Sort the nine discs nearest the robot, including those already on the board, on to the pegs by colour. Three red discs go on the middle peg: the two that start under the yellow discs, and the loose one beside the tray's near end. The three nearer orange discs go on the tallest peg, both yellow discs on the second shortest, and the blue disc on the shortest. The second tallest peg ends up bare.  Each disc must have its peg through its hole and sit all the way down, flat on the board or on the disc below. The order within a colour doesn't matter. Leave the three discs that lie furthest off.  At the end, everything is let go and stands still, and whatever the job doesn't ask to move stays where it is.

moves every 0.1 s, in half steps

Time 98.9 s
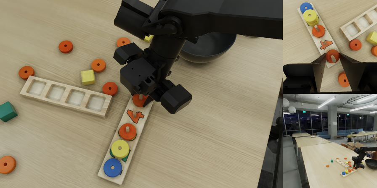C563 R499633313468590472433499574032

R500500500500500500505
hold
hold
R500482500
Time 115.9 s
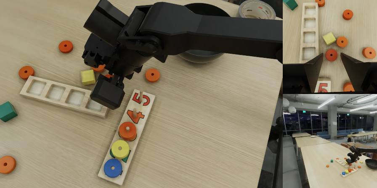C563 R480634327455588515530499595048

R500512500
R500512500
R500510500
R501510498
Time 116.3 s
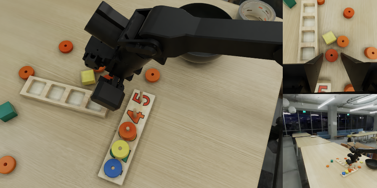C563 R480635327455588515530499595048

R501510498
R498508499
R500504500500500500494
R500502500500502500494
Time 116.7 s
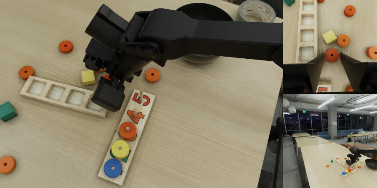C563 R480637327455588515530499595043

R500502500500500500489
R500500500500500500489
R500500500500500500489
R500500500500500500489
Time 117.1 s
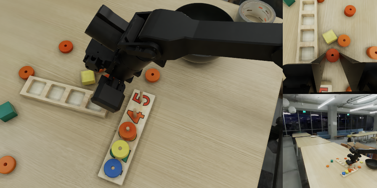C563 R480637327455588515530499595034

R500500500500500500489
R500500500500500500489
R500500500500500500494
R500500500500500500494
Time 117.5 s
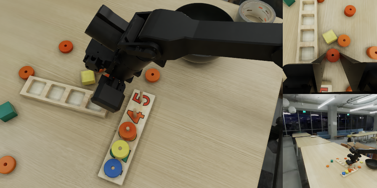C563 R480637327455588515530499595032

R500500500500500500494
R500500500500500500505
hold
hold
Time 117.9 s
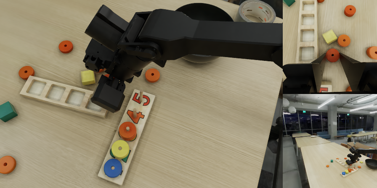C563 R480637327455588515530499595033

R500482500
R500464500
R500454500
R503456499
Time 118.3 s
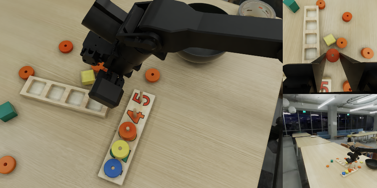C563 R479631327455588515530499595033

R504458495
R506462492
R507468483
R508472475
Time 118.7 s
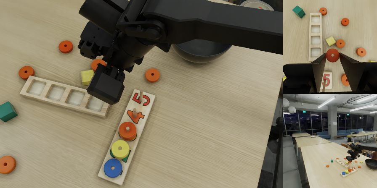C563 R480623325455588515530499595033

R511484470500494500500
R512492470500488500500
R509498478500488500500
R507500477501480498500
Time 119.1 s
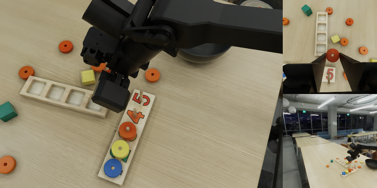C563 R482621320454588512523499597033

R509500473501472498500
R509502480501476498500
R509502480500476500500
R508504475500472500500
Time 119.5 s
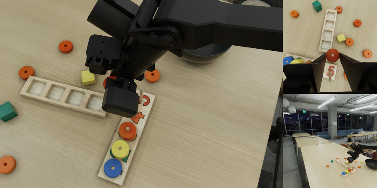C563 R484621315453588504506499600033

R507502479500476500500
R509502480502476501500
R513504475501472498500
R509504480501476498500
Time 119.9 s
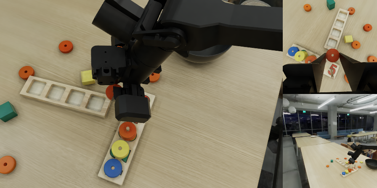C563 R486622311453588495487499599033

R507500479500476500500
R508502475502470501500
R509502480503474499500
R509502478501476498500
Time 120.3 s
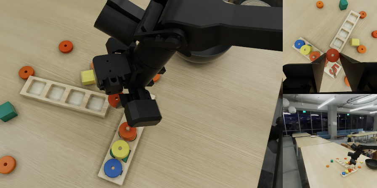C563 R487622307454588487471498596033

R511502474501472498500
R509504480500476500500
R506502481500478500500
R509502480501478498500
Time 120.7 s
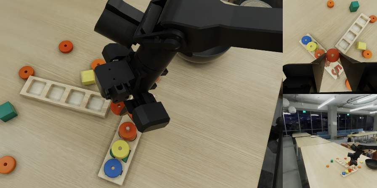C563 R489622303457588480455499590033

R509502480502476501500
R505502487500484500500
R505502487500486500500
R506500485500484500500
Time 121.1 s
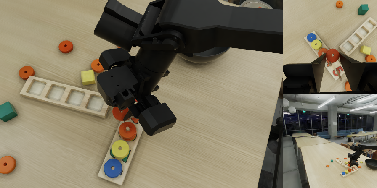C563 R490622300459588475446499584033

R506502485500482500500
R504500486500484500500
R505502489501488498500
R504502491501488498500
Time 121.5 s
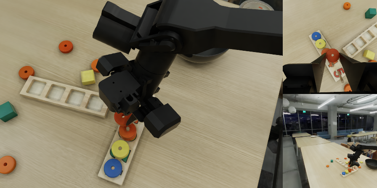C563 R491622297463588471437499577033

R504502491500488500500
R504502491500488500500
R504502491500490500500
R504502491500490500500
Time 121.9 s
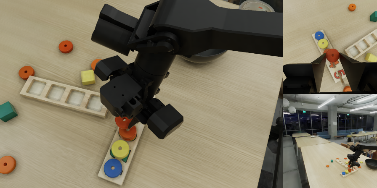C563 R491623296465588468431499572033

R506504492500490500500
R503504493500494500500
R502508494
R500508494
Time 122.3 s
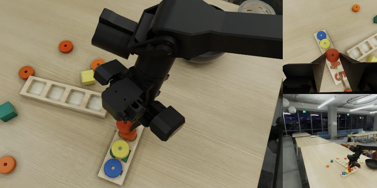C563 R492624294466588466428499570033

R502508494
R502508494
R502506494500498500500
R503504499
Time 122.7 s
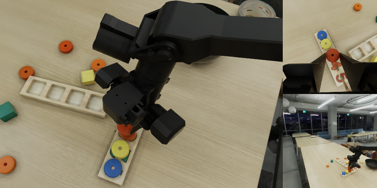C563 R492625293466588466428499569033

hold
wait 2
R503502499
R503504499
R503508499
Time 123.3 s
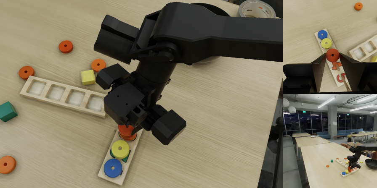C563 R493625293466588466428499569033

R500508500
R500508500
R500510500
R500510500
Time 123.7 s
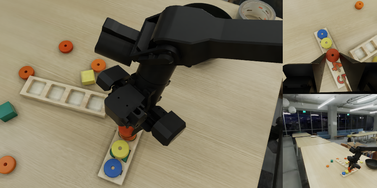C563 R493627293466588466428499569033

R502510501
R502506501
R501504498500500500515
R501500498500500500515
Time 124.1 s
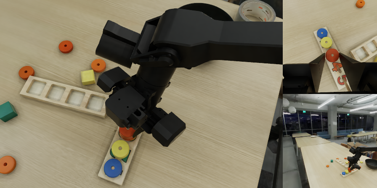C563 R493628293466588466428499569044

R501500498500500500510
hold
hold
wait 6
R500484500
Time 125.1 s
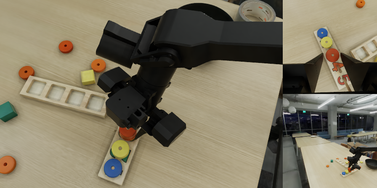C563 R493628293466588466428499569048

R500470500
R496466505
R496472509
R493484517500502500500
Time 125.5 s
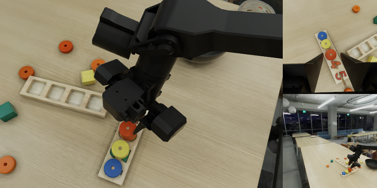C563 R492622294466588466428499569048

R491492520500506500500
R487498525500510500500
R487502527499512502500
R488504530499514502500
